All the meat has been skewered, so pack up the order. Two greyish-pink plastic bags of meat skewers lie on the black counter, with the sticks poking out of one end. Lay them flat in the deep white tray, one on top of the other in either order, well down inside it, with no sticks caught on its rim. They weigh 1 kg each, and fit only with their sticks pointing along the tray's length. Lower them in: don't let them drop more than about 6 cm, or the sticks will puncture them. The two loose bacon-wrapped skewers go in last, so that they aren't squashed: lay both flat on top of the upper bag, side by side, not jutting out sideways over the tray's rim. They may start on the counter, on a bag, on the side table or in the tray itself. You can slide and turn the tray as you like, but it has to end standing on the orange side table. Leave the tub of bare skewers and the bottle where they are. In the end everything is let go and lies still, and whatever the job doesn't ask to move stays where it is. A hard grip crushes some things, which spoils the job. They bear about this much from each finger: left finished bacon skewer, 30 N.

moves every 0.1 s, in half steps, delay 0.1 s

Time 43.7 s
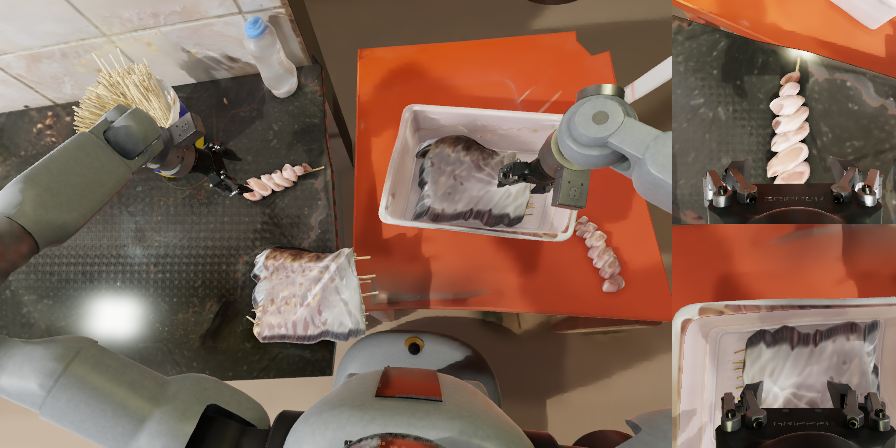C572 R547724323478597507404477518069e626629254 L411720342533594514543498410081e373596258

R416466426504494548508
R419470427505494545500
R420474425505494543500
R420484425506496541500e519536430
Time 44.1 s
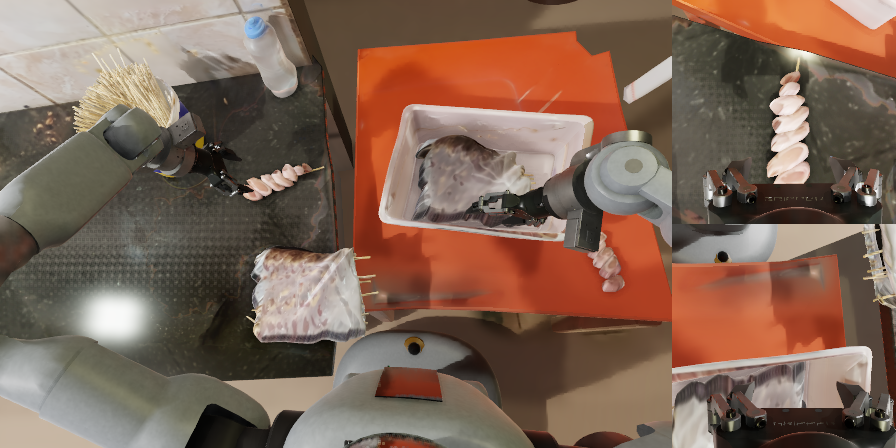C572 R529718307446584507417446514082e633634238 L411720342533594514543498410081e373596258

R422494426505498539500e514536434
R422504424505500539500
R425512427506502536500
R425516420505502535500
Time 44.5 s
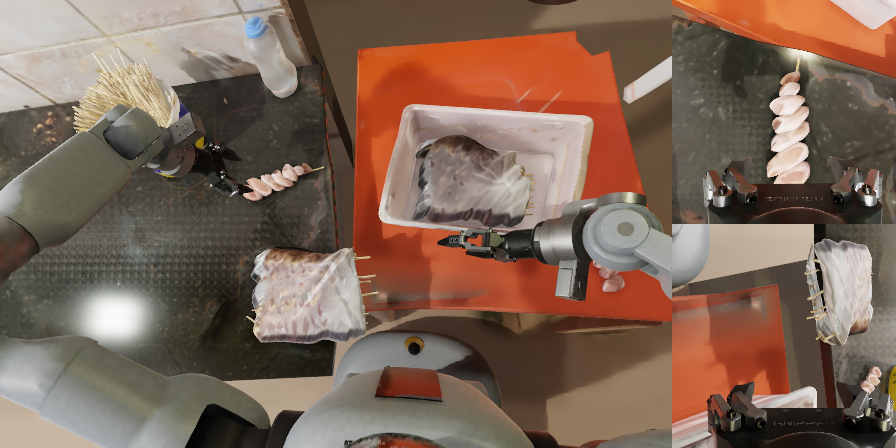C572 R512718293425565510436424510082e636640227 L411720342533594514543498410081e373596258

R423518421503502535500
R429516425503502533500
R436516433503500529500
R452510450502500521500
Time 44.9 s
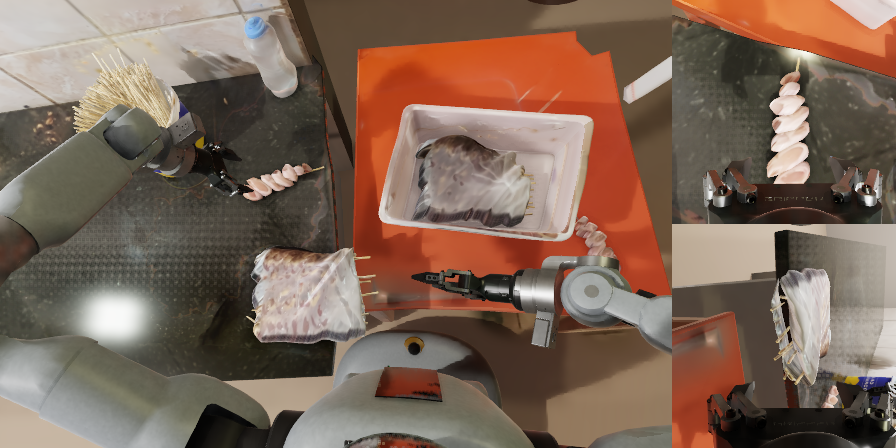C572 R497721278411544514457410508082e636645224 L411720342533594514543498410081e373596258

R468508470502500514500e494530502
R486502493502500506500e498520496
R498498505
R500492511
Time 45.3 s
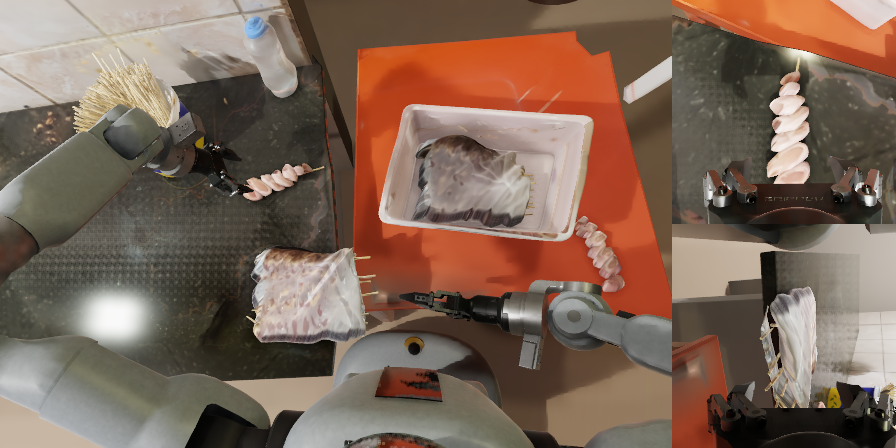C572 R492723271408537514464407508082e635650225 L411720342533594514543498410081e373596258

R499492509
R499492509
R499494509
R500496506
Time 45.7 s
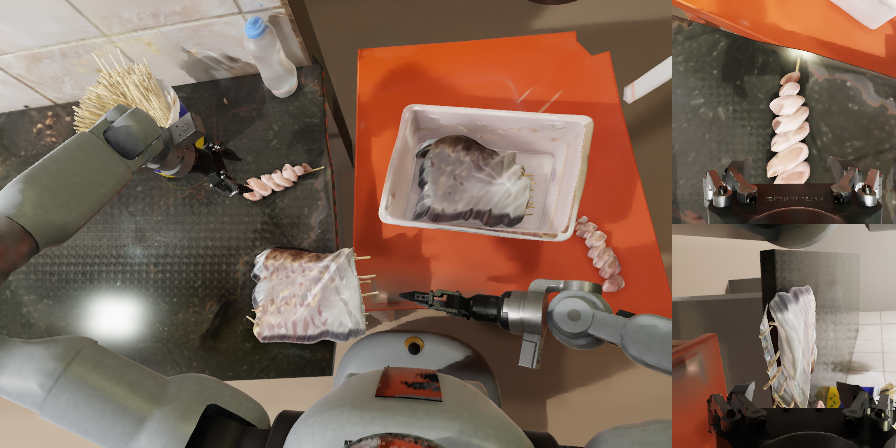C572 R492722271408536514464407507082e635650225 L411720342533594514543498410081e373596258

R500496506
R500498504
hold
hold
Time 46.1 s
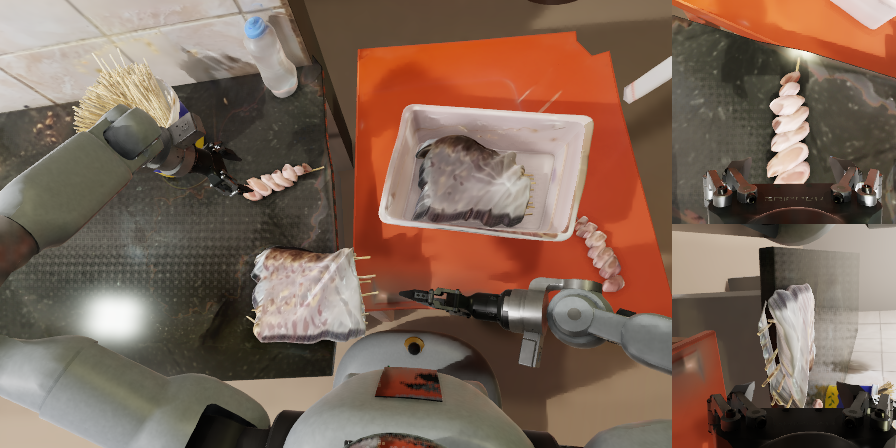C572 R492722272408536514464407507082e635650225 L411720342533594514543498410081e373596258

hold
R493508499500500506500
R484516498503500512500
R471540492502498521500
R459554491504496531500
R452570489503494533500
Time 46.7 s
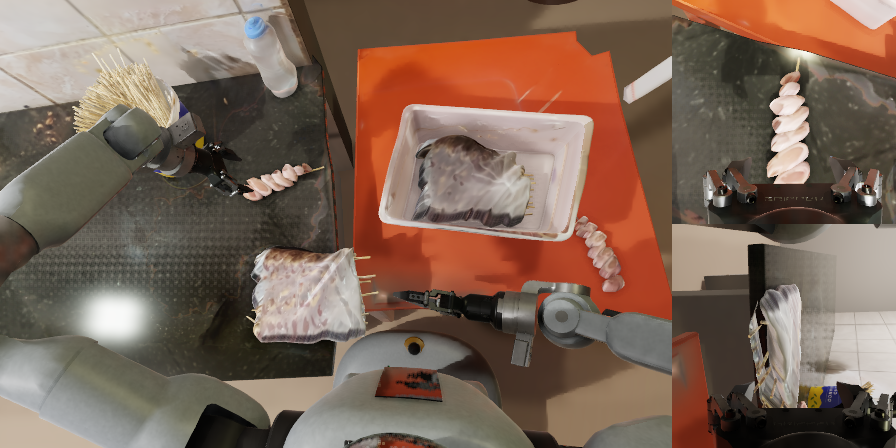C572 R487724272404523514478403503082e632657230 L411720342533594514543498410081e373596258

R448574489503494533500
R443562493502496525500e440600533
R440550496500498515500e444586521
R433522505499500509500
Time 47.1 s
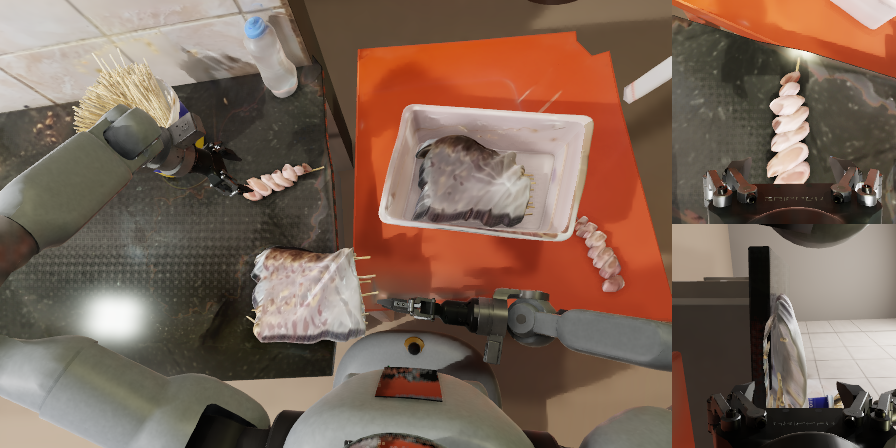C572 R474735270401500511500400500082e620677241 L411720342533594514543498410081e373596258

R430510509
R433502510
R438500508
R457500505e473530502
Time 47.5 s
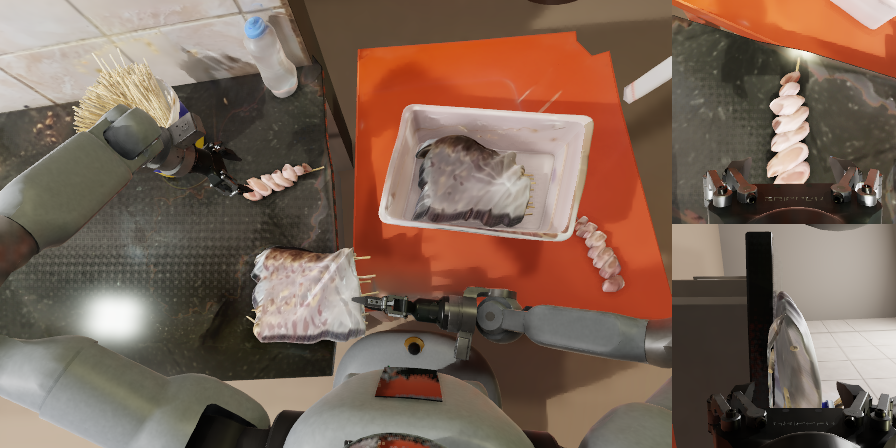C572 R460736272401499511501400500082e613686245 L411720342533594514543498410081e373596258

R471500503e481522497
R487504501500500500460
R496502500500500500460
R500502500500500500460
